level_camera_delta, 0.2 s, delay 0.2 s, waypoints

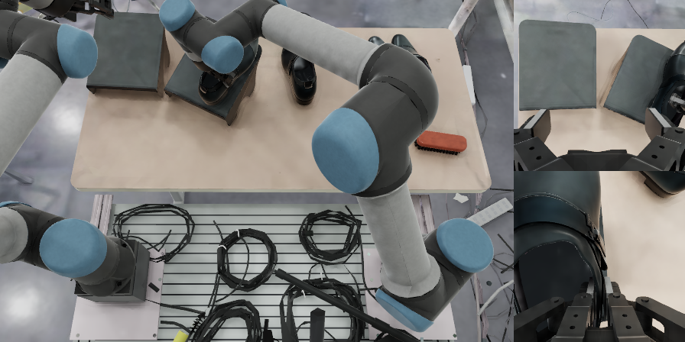R -84 906 683, 29 95 11, 79 -17 -58, 6. L -358 665 674, 21 87 45, 98 -18 -10, 85. Camera 1064, 0 91 41, 100 0 0

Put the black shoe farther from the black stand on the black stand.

R499509498500500500526 L500500500500499499500
